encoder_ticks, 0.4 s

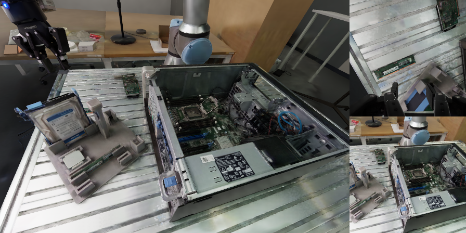R joints 0 -82 108 -106 -74 -69, 458 211 167, -19 28 -94, -91 32 28, 47. Camera 270 684 415, -28 -63 -72, -95 29 12
2050,1118,3278,847,1208,1264,47

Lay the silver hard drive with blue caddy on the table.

2165,1093,3227,850,1075,868,50
